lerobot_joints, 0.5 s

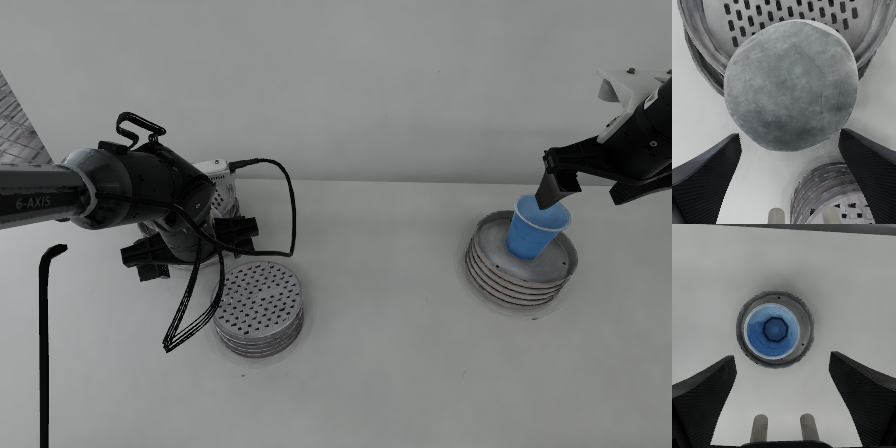R joints 6 95 -82 0 63 0, 380 -260 191, 31 3 -95, 9 -100 -1, 92. L joints -17 104 -63 20 37 -56, 385 224 51, 35 14 -92, 37 -93 0, 91. Camera 23 48 496, 70 -3 -71, -1 -100 3
{"right_j1.pos": 6.0, "right_j2.pos": 95.4, "right_j3.pos": -82.2, "right_j4.pos": 0.3, "right_j5.pos": 63.5, "right_j6.pos": -0.4, "right_grip.pos": 100, "left_j1.pos": -17.0, "left_j2.pos": 104.5, "left_j3.pos": -63.4, "left_j4.pos": 20.2, "left_j5.pos": 36.9, "left_j6.pos": -56.0, "left_grip.pos": 99}

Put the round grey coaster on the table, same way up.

{"right_j1.pos": 6.0, "right_j2.pos": 95.4, "right_j3.pos": -82.2, "right_j4.pos": 0.3, "right_j5.pos": 63.5, "right_j6.pos": -0.4, "right_grip.pos": 100, "left_j1.pos": -16.4, "left_j2.pos": 104.4, "left_j3.pos": -67.0, "left_j4.pos": 20.7, "left_j5.pos": 39.4, "left_j6.pos": -55.6, "left_grip.pos": 100}
